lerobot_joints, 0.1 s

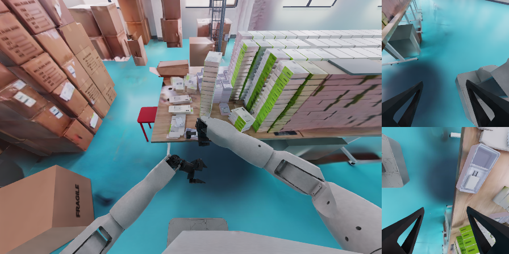R joints -44 -23 65 83 45 -49 82, 597 -16 116, 16 -6 -99, 99 6 16, 90. L joints 6 30 -38 -94 0 3 65, 381 -18 67, -18 -85 -50, -98 21 0, 89. Torso joints -220. Base. Head 0 52. Camera 159 62 804, 62 0 -78, 0 -100 0
{"right_j1.pos": -44.1, "right_j2.pos": -22.9, "right_j3.pos": 65.1, "right_j4.pos": 83.1, "right_j5.pos": 45.4, "right_j6.pos": -48.7, "right_j7.pos": 81.8, "right_grip.pos": 100, "left_j1.pos": 5.8, "left_j2.pos": 30.5, "left_j3.pos": -38.4, "left_j4.pos": -94.4, "left_j5.pos": -0.4, "left_j6.pos": 2.7, "left_j7.pos": 64.7, "left_grip.pos": 99, "t1.pos": -220.3, "forward.pos": 0.0, "left.pos": 0.0, "turn_left.pos": 0.0, "pan.pos": 0.0, "tilt.pos": 51.7}

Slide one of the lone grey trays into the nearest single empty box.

{"right_j1.pos": -44.1, "right_j2.pos": -22.9, "right_j3.pos": 65.1, "right_j4.pos": 83.2, "right_j5.pos": 45.4, "right_j6.pos": -48.7, "right_j7.pos": 81.8, "right_grip.pos": 99, "left_j1.pos": 5.8, "left_j2.pos": 30.5, "left_j3.pos": -38.4, "left_j4.pos": -94.4, "left_j5.pos": -0.4, "left_j6.pos": 2.7, "left_j7.pos": 64.7, "left_grip.pos": 99, "t1.pos": -220.3, "forward.pos": 9.4, "left.pos": 4.1, "turn_left.pos": 0.0, "pan.pos": 0.0, "tilt.pos": 51.7}
